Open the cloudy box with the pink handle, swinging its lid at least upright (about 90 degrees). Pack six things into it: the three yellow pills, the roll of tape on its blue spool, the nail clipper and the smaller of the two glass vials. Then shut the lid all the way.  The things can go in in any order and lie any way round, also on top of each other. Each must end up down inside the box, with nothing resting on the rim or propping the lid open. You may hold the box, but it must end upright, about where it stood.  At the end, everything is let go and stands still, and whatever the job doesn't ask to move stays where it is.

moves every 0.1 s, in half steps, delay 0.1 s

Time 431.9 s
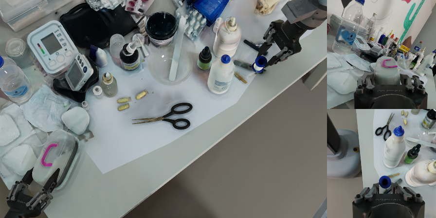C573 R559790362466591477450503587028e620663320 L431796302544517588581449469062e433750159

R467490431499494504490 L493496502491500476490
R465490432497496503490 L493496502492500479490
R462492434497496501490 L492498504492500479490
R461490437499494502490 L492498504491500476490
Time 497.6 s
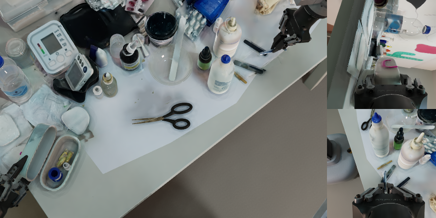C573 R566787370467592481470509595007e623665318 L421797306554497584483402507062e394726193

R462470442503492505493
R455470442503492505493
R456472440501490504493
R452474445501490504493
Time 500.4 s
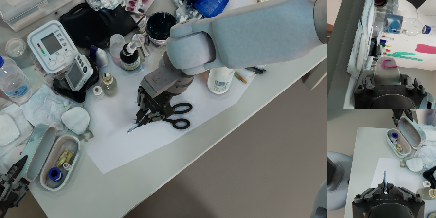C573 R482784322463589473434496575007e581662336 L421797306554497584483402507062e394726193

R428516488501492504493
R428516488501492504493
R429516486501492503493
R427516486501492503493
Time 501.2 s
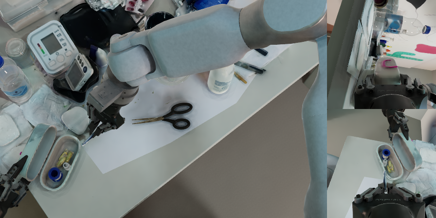C573 R455791317463588470427492567007e556671338 L421797306554497584483402507062e394726193

R433524479501492504493e453548496
R436530476501494504493
R442530478501492503493
R462516486
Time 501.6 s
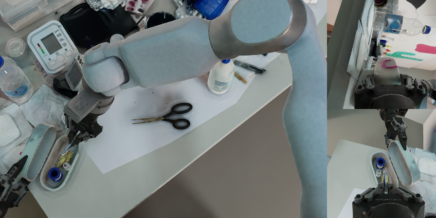C573 R443796313464588469423490563007e546679337 L421797306554497584483402507062e394726193

R481522494
R489530496501498503493e494536498
R490534493e494538498
R490526493
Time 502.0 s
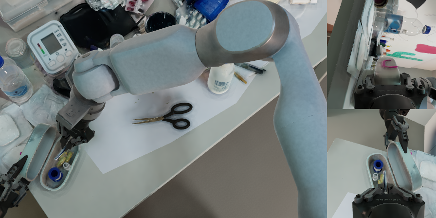C573 R439803311463588469422489561007e541684336 L421797306554497584483402507062e394726193

R490520497
R493516496499498502493
R495514496
R496514499
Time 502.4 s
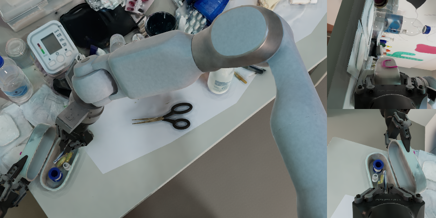C573 R437806310463587468422489561007e540688335 L421797306554497584483402507062e394726193

R496512499502498501493
R496512499
R499512497
R501508498
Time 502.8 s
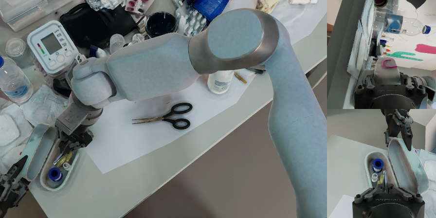C573 R437808310463587468421488560007e539689335 L421797306554497584483402507062e394726193

R500504500
hold
hold
hold
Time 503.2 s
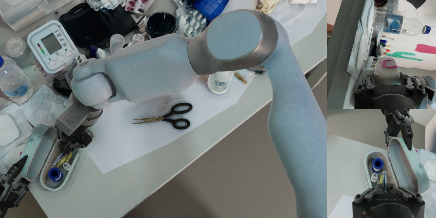C573 R436808310463587469421488560007e538690335 L421797306554497584483402507062e394726193

R503502499500498500514
R503502499500500500508
R500502500500500500505
hold
hold
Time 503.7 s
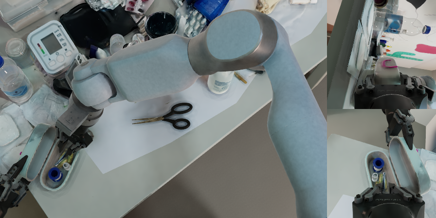C573 R437809310463587469421488560015e538690335 L421797306554497584483402507062e394726193

hold
R502476501
R504454501
R511422512
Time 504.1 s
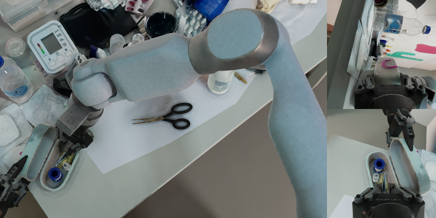C573 R437806310464587468421489560015e540688335 L421797306554497584483402507062e394726193

R519402519
R527394527
R533398529
R528428525e552468508
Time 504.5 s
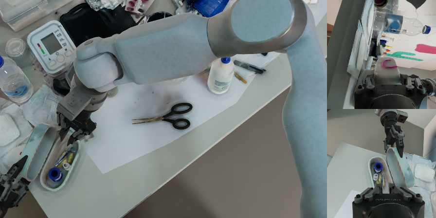C573 R443785315464587468421489560015e548676337 L421797306554497584483402507062e394726193

R519452519e540488506
R509478505
R501490503
hold
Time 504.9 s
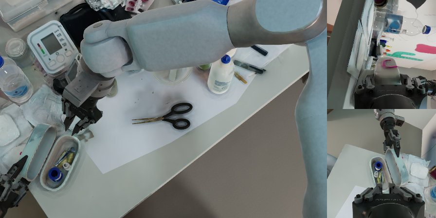C573 R445780317463587468421488560015e554672338 L421797306554497584483402507062e394726193

hold
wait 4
L504496499506498514490
L508494500512498529490
L513490498513500531490
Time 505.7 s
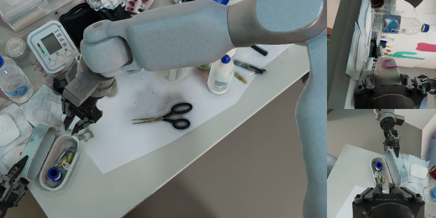C573 R445779317463587468421488560015e554672338 L421797306553499585491400504062e394725192

L516492497511500531490
L516492497511500531490
L516494497514502529490
L514496496514502529490
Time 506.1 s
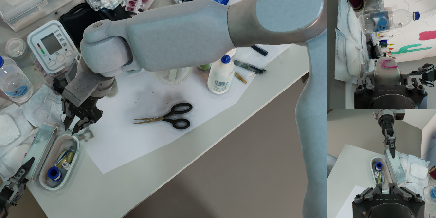C573 R445779317463587468421488560015e554672338 L423796305553504585515401495062e392720188

L514498496511500531490
L516498495511500531490
L516498495511500531490
L514498494511500531490
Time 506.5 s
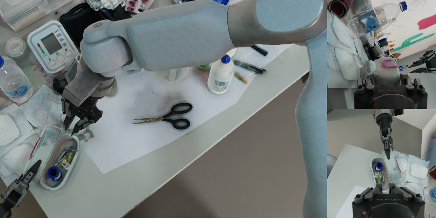C573 R445779317463587468421488560015e554672338 L425795305551509585541410485062e391717186

L514500494513500531490
L514502494513500531490
L516502495511500531490
L516502495511500531490
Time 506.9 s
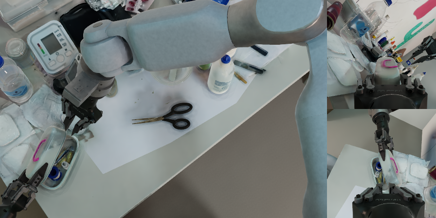C573 R445779317463587468421488560015e554672338 L427795304549512586559423477062e390714184

L516504495511502531490
L514504494511502531490
L514506494511500531490
L512506495511500531490
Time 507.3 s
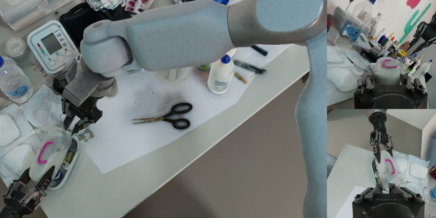C573 R445779317463587468421488560015e554672338 L430796303545516588578445470062e390712182

L512506495511500531490
L512508495511500531490e507504485
L512508495511500531490e507508483
L510510495512500529490
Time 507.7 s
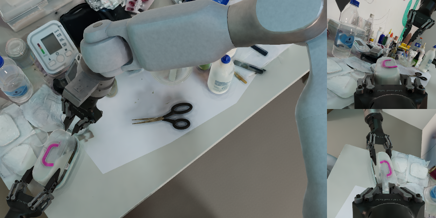C573 R445779317463587468421488560015e554672338 L431797302542519589588465466062e390711180

L510510495512500529490
L508510496511498531490
L508510496512498529490
L507510498508500521490e509514486
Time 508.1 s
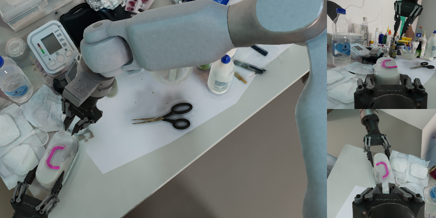C573 R445779317463587468421488560015e554672338 L433799302537520591593490464062e391712179

L505508497505500516490e511514485
L504504499504500508490
L504504499
L503504499
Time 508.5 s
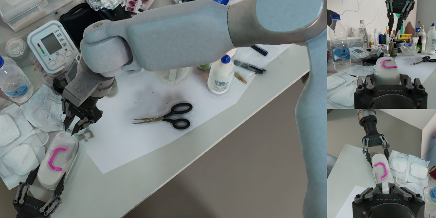C573 R445779317463587468421488560015e554672338 L433800302535519592593501464062e392714177

L503504499
L503504499
L503504499
L503504499
hold
L503502499498500499524
L503502499498500499524
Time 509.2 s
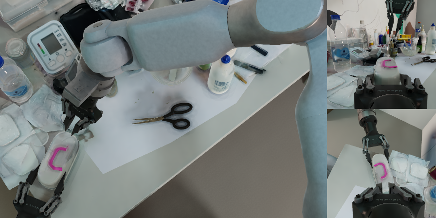C573 R445779317463587468421488560015e554672338 L433800302535519592593501464064e392714177

L501502498500500500520
L501500498500500500506
hold
hold
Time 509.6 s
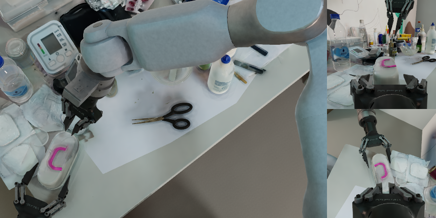C573 R445779317463587468421488560015e554672338 L434800301535519592593501464084e392713177

hold
L490494478
L484488457
L477470434
L476450423
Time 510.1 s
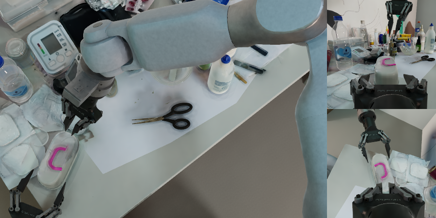C573 R445779317463587468421488560015e554672338 L430797293535519592593501464084e392706173

L479426435
L488408457
L500422481
L509452497
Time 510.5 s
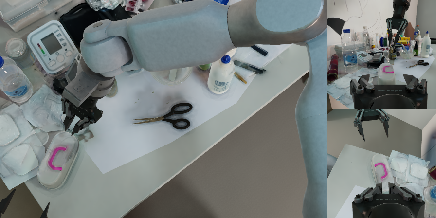C573 R445779317463587468421488560015e554672338 L426784283534521591594501465084e391692167

L507476498
L501488496e507504483
L499496496e507508483
hold
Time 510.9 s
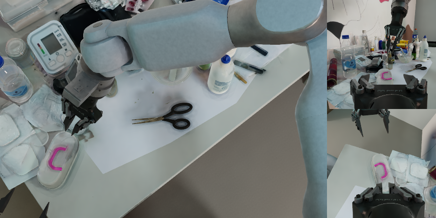C573 R445779317463587468421488560015e554672338 L427779283535520591593500464084e391687166

hold
hold
hold
hold
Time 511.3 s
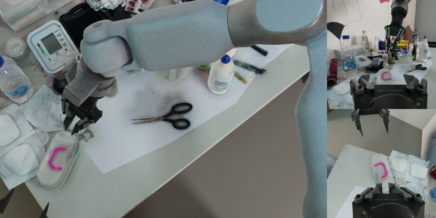C573 R445779317463587468421488560015e554672338 L427779283535520592593500464084e392688165

hold
hold
hold
hold
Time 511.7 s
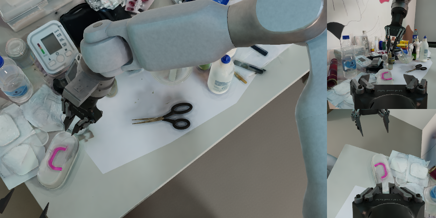C573 R445779317463587468421488560015e554672338 L427779283535520592593501464084e392688165

hold
hold
hold
hold
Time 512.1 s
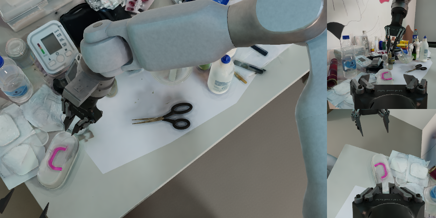C573 R445779317463587468421488560015e554672338 L427779283535520592593501464084e392688165

hold
hold
hold
hold
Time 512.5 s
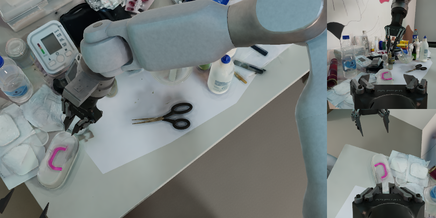C573 R445779317463587468421488560015e554672338 L427779283535520592593501464084e392688165

done
